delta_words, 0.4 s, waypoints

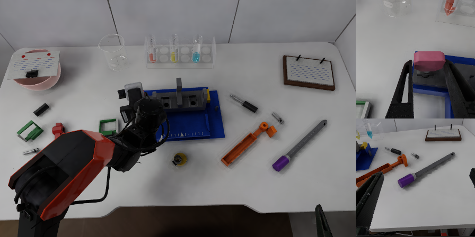R 346 549 65, 0 5 100, 100 4 0, 94. L -113 621 389, -19 32 93, 98 -4 21, 31. Camera 696, 0 89 46, 100 0 0

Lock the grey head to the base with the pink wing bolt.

L down 13 tipnear 1 close 11
